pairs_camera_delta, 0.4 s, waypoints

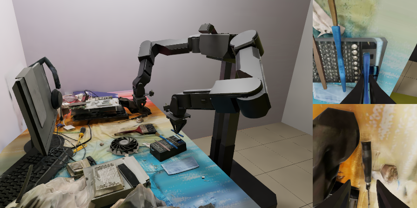R -111 28 1305, 2 89 46, 46 40 -79, 37. L 100 133 955, -5 91 42, 82 -21 54, 8. Camera 548, 0 -94 -34

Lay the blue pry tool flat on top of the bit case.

R: position x=+2 y=+4 z=+1 rotation rx=+0.5 ry=-1.8 rz=-0.8 grip=+2 | L: position x=+0 y=+0 z=-3 rotation rx=-0.7 ry=+0.4 rz=+0.2 grip=-8
